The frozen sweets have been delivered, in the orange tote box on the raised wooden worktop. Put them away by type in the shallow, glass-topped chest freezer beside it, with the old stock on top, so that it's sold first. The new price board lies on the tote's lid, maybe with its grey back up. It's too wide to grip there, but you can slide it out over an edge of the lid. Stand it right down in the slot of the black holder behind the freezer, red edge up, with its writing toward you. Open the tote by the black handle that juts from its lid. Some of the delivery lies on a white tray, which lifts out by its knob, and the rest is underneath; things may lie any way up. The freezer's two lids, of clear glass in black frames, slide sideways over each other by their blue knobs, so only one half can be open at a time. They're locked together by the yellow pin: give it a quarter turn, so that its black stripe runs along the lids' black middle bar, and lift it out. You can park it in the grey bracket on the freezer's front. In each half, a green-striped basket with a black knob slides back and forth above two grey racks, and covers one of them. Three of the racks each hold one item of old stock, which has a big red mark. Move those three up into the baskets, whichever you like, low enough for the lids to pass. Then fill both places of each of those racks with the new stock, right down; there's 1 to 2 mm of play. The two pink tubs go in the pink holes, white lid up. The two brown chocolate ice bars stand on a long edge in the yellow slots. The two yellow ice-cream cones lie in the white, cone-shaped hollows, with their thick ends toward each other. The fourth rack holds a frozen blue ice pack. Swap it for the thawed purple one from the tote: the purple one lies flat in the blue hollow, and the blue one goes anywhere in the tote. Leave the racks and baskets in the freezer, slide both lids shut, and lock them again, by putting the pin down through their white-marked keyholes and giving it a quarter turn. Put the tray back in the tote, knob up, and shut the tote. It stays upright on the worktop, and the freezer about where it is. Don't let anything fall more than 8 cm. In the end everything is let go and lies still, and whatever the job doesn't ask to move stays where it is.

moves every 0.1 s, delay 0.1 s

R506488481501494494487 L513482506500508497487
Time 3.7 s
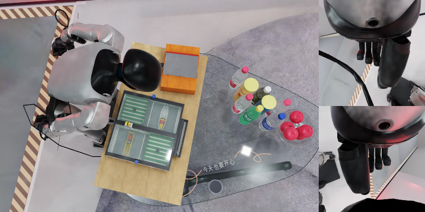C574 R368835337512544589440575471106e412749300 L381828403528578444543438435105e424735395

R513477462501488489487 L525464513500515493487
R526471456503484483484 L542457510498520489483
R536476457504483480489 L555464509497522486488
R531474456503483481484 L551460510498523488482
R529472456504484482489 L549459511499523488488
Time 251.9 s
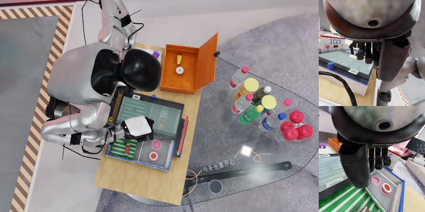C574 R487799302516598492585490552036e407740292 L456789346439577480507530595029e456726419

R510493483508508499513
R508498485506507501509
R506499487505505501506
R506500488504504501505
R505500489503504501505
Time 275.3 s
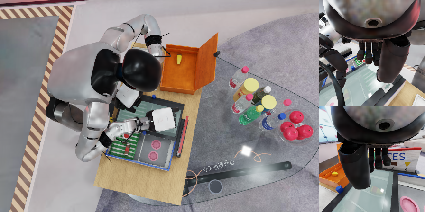C574 R509793325504593537596487524050e434759279 L468789334490598520580496560049e491740402

R503496506e501507511 L490497500500505503500
R503496501 L490497501500505503500
R503497499 L488497501500506503500
R504497500 L489497501500506503500
R504496500 L488497501500507503500
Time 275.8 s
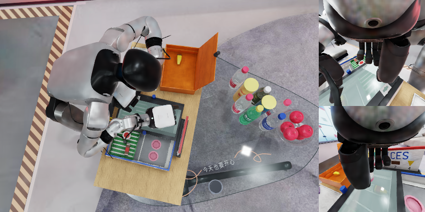C574 R509793327503593537596487523050e435762282 L465789335492598521585496552049e492741401

R503497500 L487497501500507503500
R502498500 L490498501501504503500
R502498500 L494498501501501503500
R501498500 L495497500500500503500
L496496499500500503500
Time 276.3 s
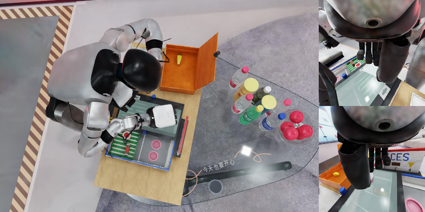C574 R509792327504593536596486524050e435762282 L463790335494597522588495547049e493742399

L497496499
L497496499500499503500
L497498499
L498499499
hold
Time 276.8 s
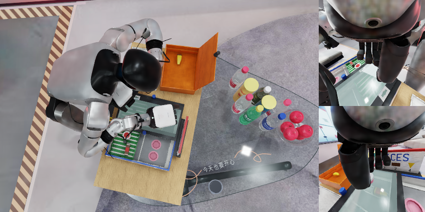C574 R509792327505593536596486524050e435762283 L462789335492597522588497547049e493742399

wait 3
R500508500497500501500
R501515500495500502500
R500521500493500503500
R500522500493500503500
R500515500495500502500
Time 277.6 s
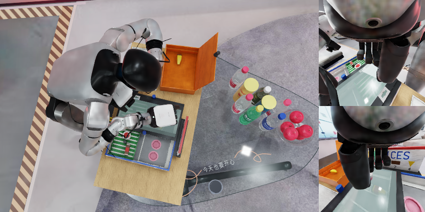C574 R510797327502595530596490524050e436763284 L462789335491597522588498547049e493742399

R500508501
R500502501500499500460
R500501501500500500460
R500500502501500500469
R500500502501500500469
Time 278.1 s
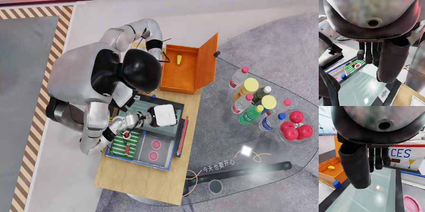C574 R510799327502596528597491525037e437763285 L462789335491597522588498547049e493742399

R500501501500499500469
R500488500
R500476501
R497474487501502504490
R494479471501504508490
